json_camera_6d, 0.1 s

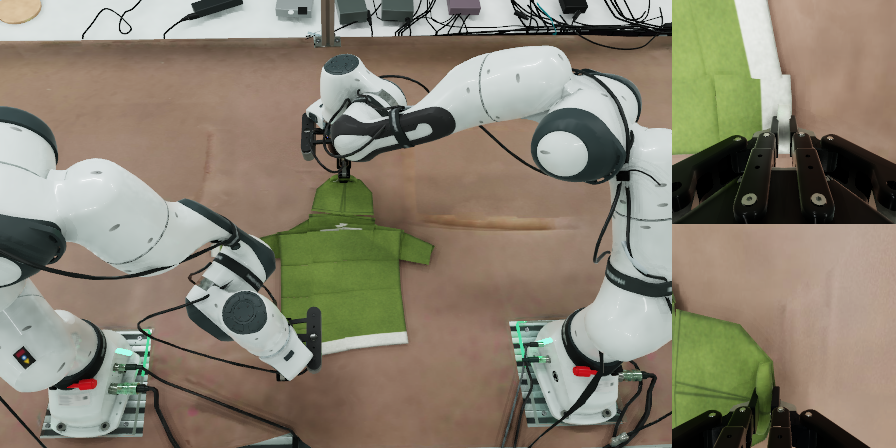R 19 -120 1245, 0 54 84, -1 -84 54, 14. L -97 292 1085, 14 44 89, 1 89 -45, 12. Camera 1125, 1 -45 -89
{"right": {"position": [0.019, -0.120, 1.245], "rotation": [-1.000, 0.009, -0.004, -0.009, -0.840, 0.543], "gripper": 0.014}, "left": {"position": [-0.097, 0.292, 1.085], "rotation": [0.990, -0.074, -0.119, 0.013, 0.893, -0.450], "gripper": 0.012}}

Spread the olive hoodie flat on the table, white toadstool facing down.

{"right": {"position": [0.015, -0.142, 1.269], "rotation": [-1.000, 0.007, -0.011, -0.013, -0.820, 0.573], "gripper": 0.000}, "left": {"position": [-0.097, 0.293, 1.085], "rotation": [0.990, -0.072, -0.120, 0.011, 0.893, -0.450], "gripper": 0.000}}
